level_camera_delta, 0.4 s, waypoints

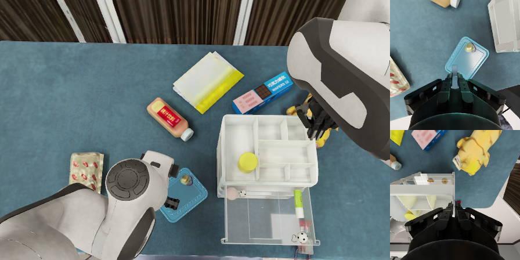R 268 611 237, -1 94 -35, 100 0 -2, 5. L -107 784 111, 2 100 4, 94 0 -33, 12. Camera 852, -1 93 37, 100 1 0

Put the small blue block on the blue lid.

R500500500500500500495 L506521500500500500488
